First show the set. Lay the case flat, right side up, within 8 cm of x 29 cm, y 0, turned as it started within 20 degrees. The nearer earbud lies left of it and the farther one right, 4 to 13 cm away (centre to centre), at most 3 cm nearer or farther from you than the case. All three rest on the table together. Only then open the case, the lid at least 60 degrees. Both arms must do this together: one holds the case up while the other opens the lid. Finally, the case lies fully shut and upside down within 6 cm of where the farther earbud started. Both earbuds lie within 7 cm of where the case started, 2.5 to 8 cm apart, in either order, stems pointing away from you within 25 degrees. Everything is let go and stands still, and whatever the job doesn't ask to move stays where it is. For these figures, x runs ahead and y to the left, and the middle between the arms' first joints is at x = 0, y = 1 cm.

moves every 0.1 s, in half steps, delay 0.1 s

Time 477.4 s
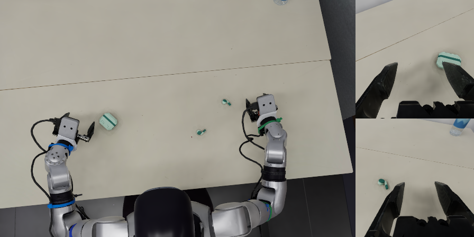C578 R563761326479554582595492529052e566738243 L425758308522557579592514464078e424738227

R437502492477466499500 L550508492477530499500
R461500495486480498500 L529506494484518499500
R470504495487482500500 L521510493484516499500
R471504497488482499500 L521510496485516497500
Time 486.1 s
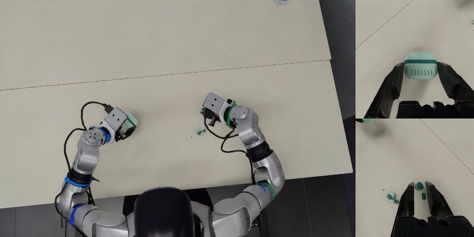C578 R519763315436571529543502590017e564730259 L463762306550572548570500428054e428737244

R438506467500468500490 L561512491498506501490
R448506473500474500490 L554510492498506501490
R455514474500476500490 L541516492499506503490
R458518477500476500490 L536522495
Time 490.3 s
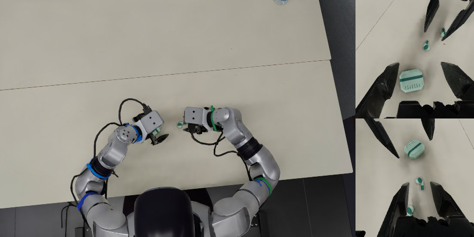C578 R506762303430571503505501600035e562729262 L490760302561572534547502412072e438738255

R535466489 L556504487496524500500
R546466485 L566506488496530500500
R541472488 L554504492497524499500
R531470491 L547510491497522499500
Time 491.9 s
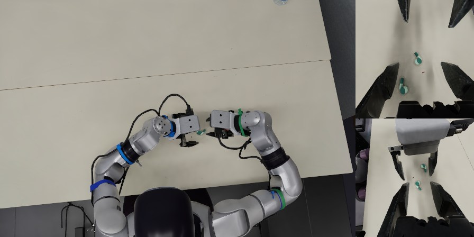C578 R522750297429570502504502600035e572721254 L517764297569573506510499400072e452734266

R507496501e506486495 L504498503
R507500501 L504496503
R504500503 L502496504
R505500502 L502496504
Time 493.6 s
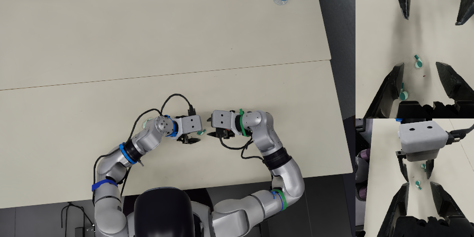C578 R523749297429570502505502600035e573719253 L519767298570572505509499400053e454735265

L506526499
L504524500
L504522498
L504522498
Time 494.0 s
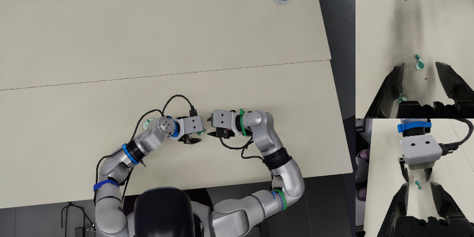C578 R523749297429570502505502600035e573719253 L520770298569572506509499400053e455736265

L505522497
L504516498
L501510497
L500508496
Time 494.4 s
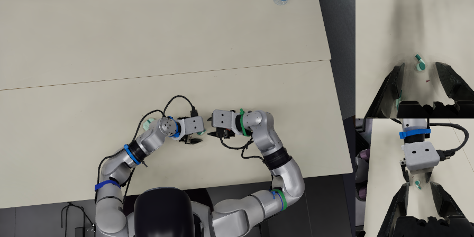C578 R523749297429570502505502600035e573719253 L520772298569572506509499400053e456736265

L500506496
L500506496
L500506496
L500506496
L500506496
L501504497
hold
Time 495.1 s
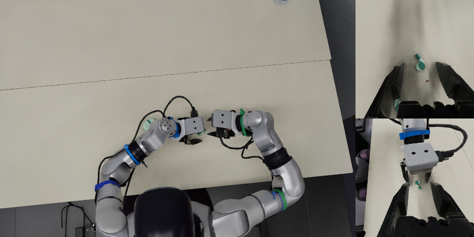C578 R523749297429570502505502600035e573719253 L520772298569572505509499400053e456737264

hold
hold
hold
L499500498500500500460
L499500498500500500460
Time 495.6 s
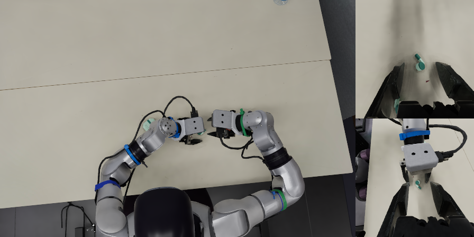C578 R523749297429570502505502600035e573719253 L520773298569572505509499400039e456737264

L500500500500500500462
L500500500500500500481
L500500500500500500485
L500500500500500500485
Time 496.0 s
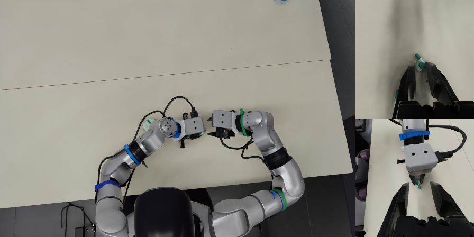C578 R523749297429570502505502600035e573719253 L520773298569572505509499400016e456737264

L500498500500500500485
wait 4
L485478501500490500490
L472456503500478500490
L452446503499468498490
L437452501498466496490
L442466501499472498490
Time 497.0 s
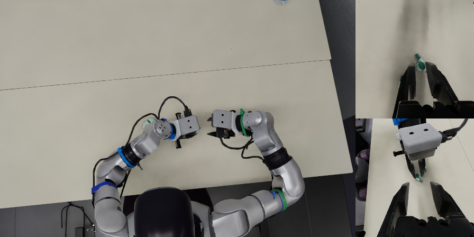C578 R523749297429570502505502600035e573719253 L512766299566573517525500403016e451738262

L441472504499474498490
L432476504499470498490
L437482504499472498490
L437482504501472497490
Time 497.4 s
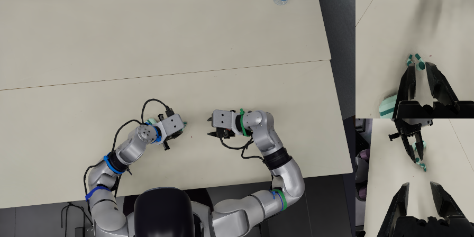C578 R523749297429570502505502600035e573719253 L502763299563573527539500408016e445739259

L429486506501470497490
L433490506501474497490
L433492506502474499490
L426494505500470500490
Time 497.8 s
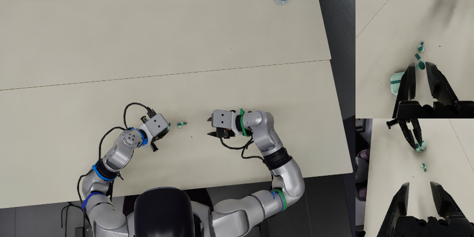C578 R523749297429570502505502600035e573719253 L489761300557572538556500417016e440741253

L434496503500472500490
L432498504500472500490
L426502505500470500490
L430504505500474500490
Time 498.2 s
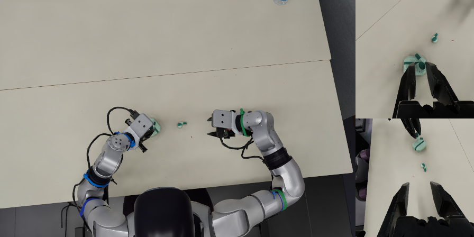C578 R523749297429570502505502600035e573719253 L477761301549573548570500428016e436743248

L430506505502472499490e471498466
L424510506502470499490e472498463
L438508503501474497490
L440512506501474497490
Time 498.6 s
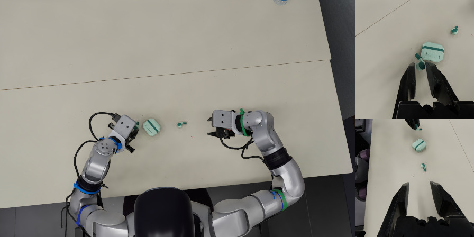C578 R523749297429570502505502600035e573719253 L466763301541573555580500440016e432743242

L439518505500476500490
L441520504500476500490
L451516505500480500490
L463518506501484502490
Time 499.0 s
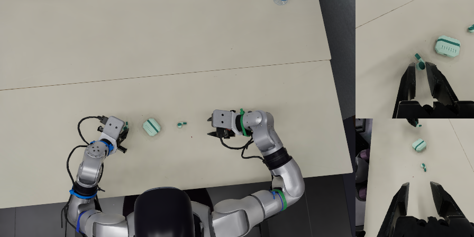C578 R523749297429570502505502600035e573719253 L457766301535573559587499451016e431744237

L472522503501488502490
L478522500499490503490
L482520500498490501490
L484518499498492501490
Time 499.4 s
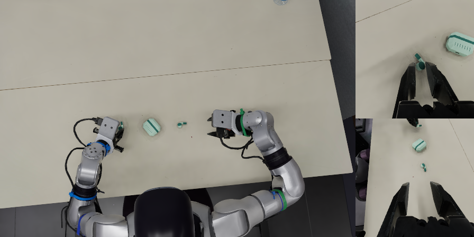C578 R523749297429570502505502600035e573719253 L453769302530572562590499457016e432745235

L484518499500492500490e493498486
L482518500501492502490e493496486
L490518498
L497514495
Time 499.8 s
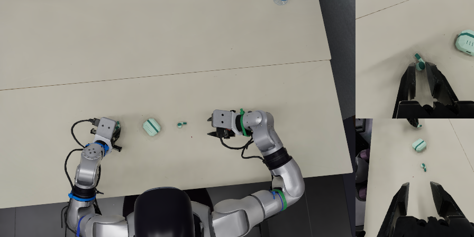C578 R523749297429570502505502600035e573719253 L450771303526572564593500462016e431745233

L499510494
L499506494
L500506496
L500506496
L500506496
L500506496
L498504496
L498504496
L498504496
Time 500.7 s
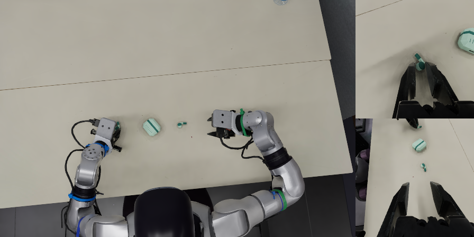C578 R523749297429570502505502600035e573719253 L450772303526572564593500462016e431745233

L498502496
L498502496
L498502496
hold
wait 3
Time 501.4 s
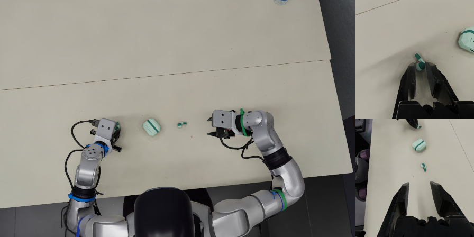C578 R523749297429570502505502600035e573719253 L450772302526572564593500462016e431745232

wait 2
R496490497514496502500 L500500500500498500540
R492478497530490502500 L500500500500498500540
R487470498542486503500 L502486499500500500540
R486466503545484504500 L503472496500502500532
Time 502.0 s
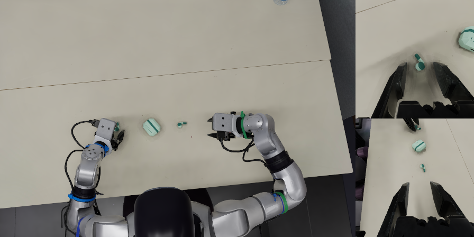C578 R523748297428569507503493600035e574719250 L450772302526573564593500462051e431745233

R486464503547484503500 L511460494500510500518
R486462503546484501500 L515456494500518500507
R485460501546484501500 L529460494500522500500
R485460501546484501500 L537466494499524498500
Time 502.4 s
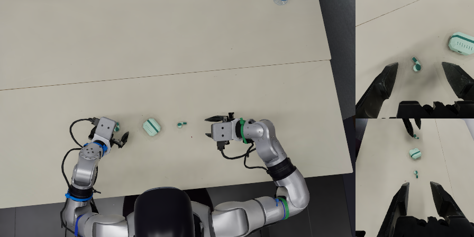C578 R521742297425564518495468594035e576719246 L452766302529573562590501456076e429743235

R487462500546486501500 L546474494499524498500
R486462498546486501500 L548482493497524499500
R484460499545484504500 L551488494498524501500e492482524
R484460499545484504500 L551494494498524501500e492480524
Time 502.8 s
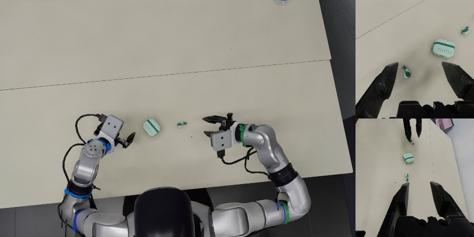C578 R519735297423556529487441580035e576720243 L460760301540572557582500442076e428740240

R486464498544486502500 L554498495497524499500
R487468498541486501500 L552502500497522499500
R490478498528490501500 L534504500497514499500
R492484497525492500500 L530508500499514498500
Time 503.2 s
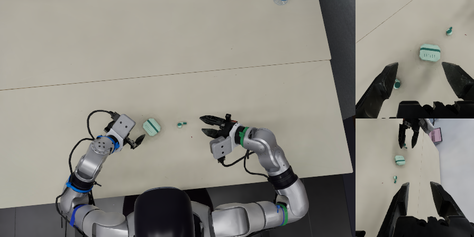C578 R516729297419548535482424562035e576723241 L468760301546573550573501432076e428737244

R493486499523492501500 L526506502499514498500
R492486497525492500500 L527504504502514499500
R495492498517494502500 L514502506501508502500
R497492499514496502500 L512504505
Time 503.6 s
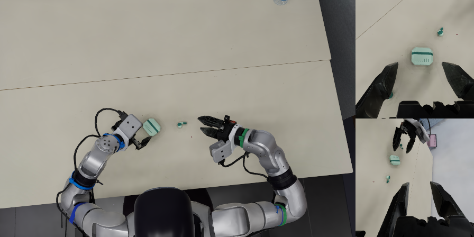C578 R515727296418542538480416550035e575724241 L473761300552573545567499426076e428737245

R496492497514496502500 L510504506501502502500
R495490498516496501500 L511506508503502501500e499494507
R495490498517494502500 L511506508503502501500e499492507
R495490498516494501500 L516504505502504499500
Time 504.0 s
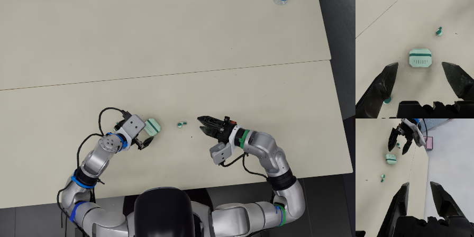C578 R515725296417539539479412543035e575726241 L475762300552573545566500425076e428737246

R497494499510496502500 L513502504
L507500505
L501498506
L501496506
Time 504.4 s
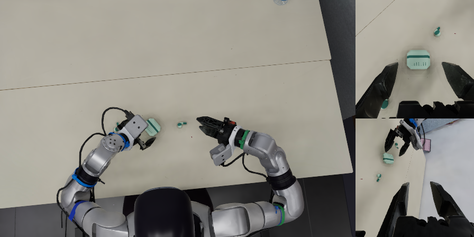C578 R514724296416536539478410537035e574726241 L476763300553573544564500423076e428736247

L501496506
L499496507
L500496504
L500496504
L500496504
L500496504
L500496504
L500496504
L500498504
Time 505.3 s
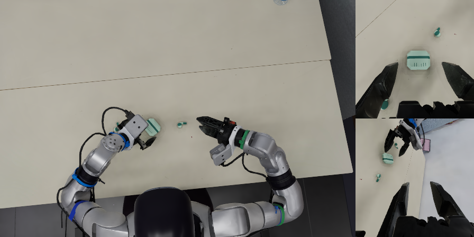C578 R514724296415536539479410537035e574727241 L477763300553573544564500423076e428736247

L499498503
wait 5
L503516505
L505528506
L507534505
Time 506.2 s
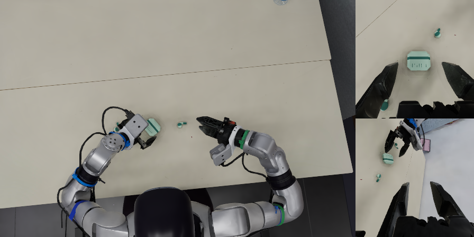C578 R514724296415536539479410537035e574727241 L477763301553572544565499424076e429736247

L506532503
L506526503
L504522503
L504520503
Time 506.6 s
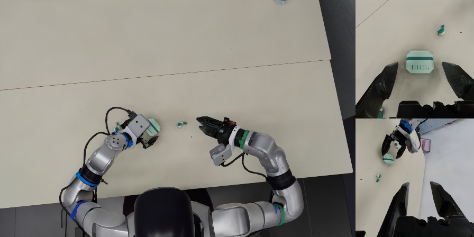C578 R514724296415536539479410537035e574727241 L478768302553572545565500424076e430738246

L504520500
L506520499
L504518500
L502510499
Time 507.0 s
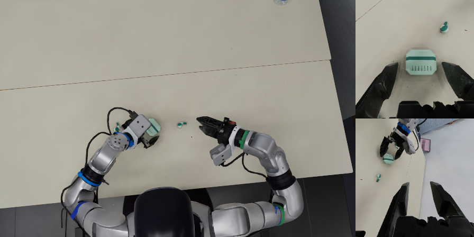C578 R514724296415536539479410537035e574727241 L479771302553572545565500424076e430739246

L501506497
L503504496
L503504496
L501504497
L501504497
L501504497
L501504497
L501504497
L501504497
L501504497
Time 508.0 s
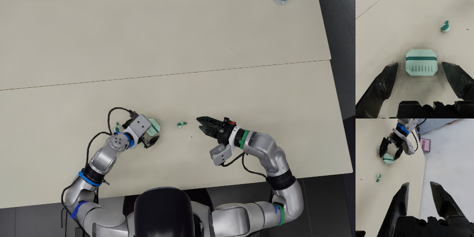C578 R514724296415536539479410537035e574727241 L479772302553572545565500424076e431739246

hold
hold
hold
hold
L500500500500500500460
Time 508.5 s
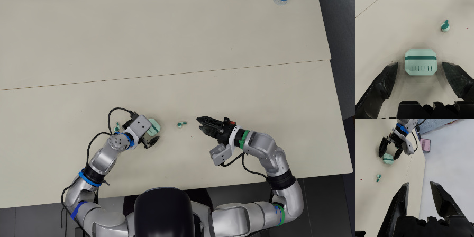C578 R514724296415536539479410537035e574727241 L479772302553572545565500424076e431739246

L500500500500500500460
L500500500500500500469
L500500500500500500478
L500500500500500500478
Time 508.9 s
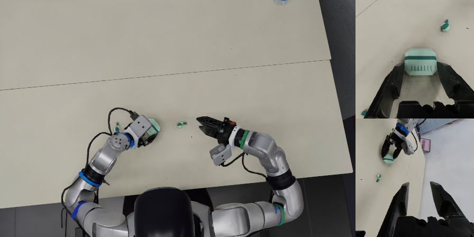C578 R514724296415536539479410537035e574727241 L479772302553572545565500424054e431739246

L500500500500500500478
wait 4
R498500501514496502536 L504478498494504488490
R496500500530490500536 L508458498490508476490
R496500500539486502522 L512440498487512466490
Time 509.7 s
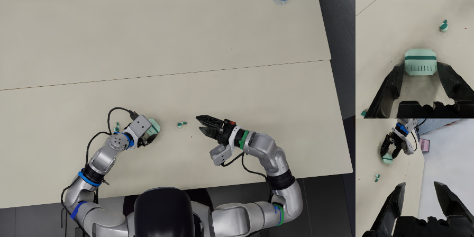C578 R514724296415533540479408533058e574728241 L479771302555572542564497423053e430739246

R496498500543486500505 L521432496487514462490
R497498499543486500500 L525428496488514459490
R497498499545486499500 L529428494486514460490
R497496499545486499500 L532430492486514460490
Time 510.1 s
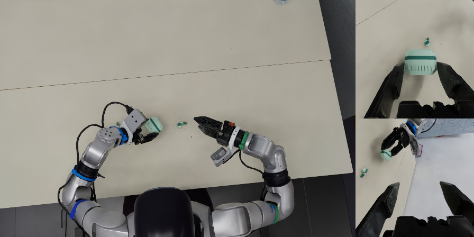C578 R513724296410520539480402504072e569734242 L483759301574560530553475419053e429736249

R497498499543486500500 L533430490486514460490
R497498499542486498500 L536432488486514460490
R497500499542486498500 L536432488486514460490
R497500499542486498500 L536432488483514459490
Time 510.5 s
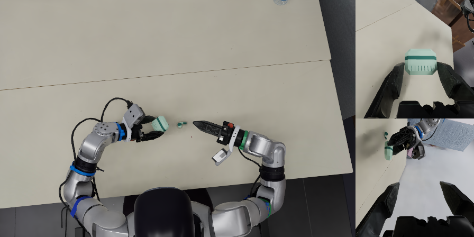C578 R512723296407510536481404480072e565739246 L488750300587545521541460418053e431735251

R499502498543486500500 L536432488483514459490
R498502496542486498500 L536430488483514459490
R498504496539486498500e483504520 L534432487486514460490
R499506498525492496500 L522450491491510473490
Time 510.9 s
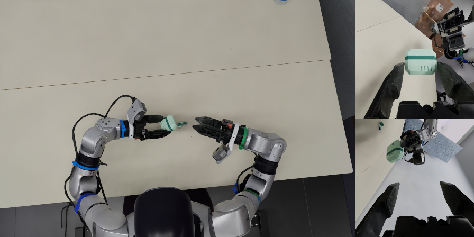C578 R511722296404499529487412454072e558742251 L494740298596526510523445420053e434736254

R499510503524494494500 L519456493492510475490
R495498498525492500500 L519456493492510475490
R496502500526492498500 L520456492492510475490
R498500501519494497500 L514464493494508480490
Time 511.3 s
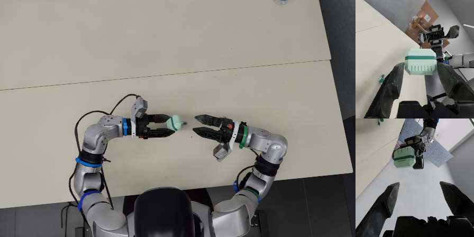C578 R511723296403495523490421440072e558742252 L498733297599511504510437423053e437736256

R496498502517496498500e525488487 L511468492495508482490
R493498499515494499500e532484483 L510470493496508484490
R492496497516494501500 L510468493496508484490
R489494497517492502500 L509470495496506484490
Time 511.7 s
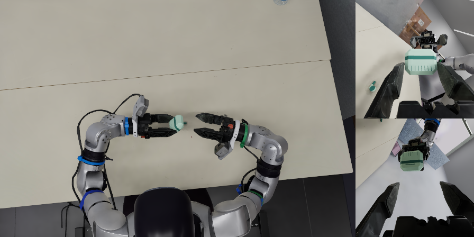C578 R512724296403494522490425435072e561741250 L500731296600504501504435424053e438737257

R493498499518494500500 L511470494496506484490
R495498498517494498500e521484493 L510470493496508484490
R495498498511496499500e524480490 L506474495498506488490
R494496497505496502500 L504480495498504492490
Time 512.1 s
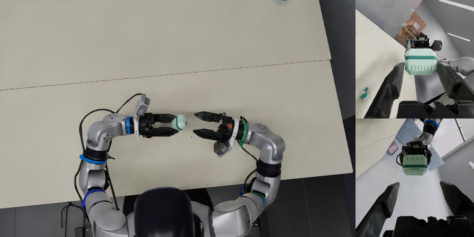C578 R512724297402494519491432428072e563739249 L501728296600497499497432426053e440737258

R494492497503496505500 L503484496500504496490
R496494497 L503486496
R498494496 L503488496
R499496498 L502490495
